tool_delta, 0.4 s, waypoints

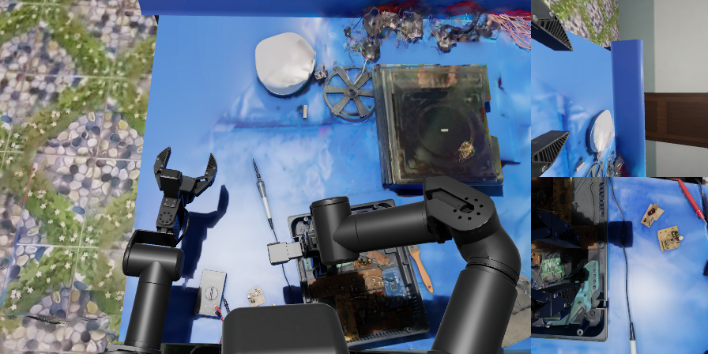R 116 1267 250, -1 100 -1, -17 1 99, 56. L -205 1181 527, 15 24 96, 99 2 -16, 108. Camera 1351, -1 94 35, 100 1 0

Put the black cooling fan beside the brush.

R424524502499499499515
